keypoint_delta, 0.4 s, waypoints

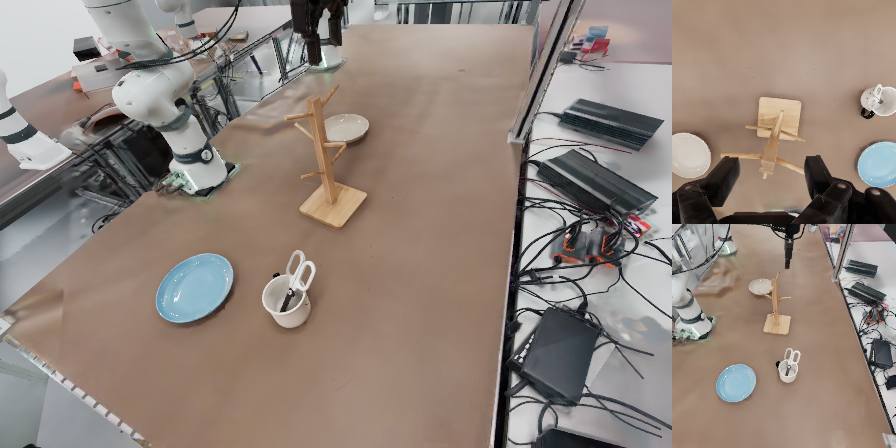R -43 199 604, -5 100 5, -45 2 -89, 62. Camera 644, -9 75 66, 99 12 0

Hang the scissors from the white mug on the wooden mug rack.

R485546461
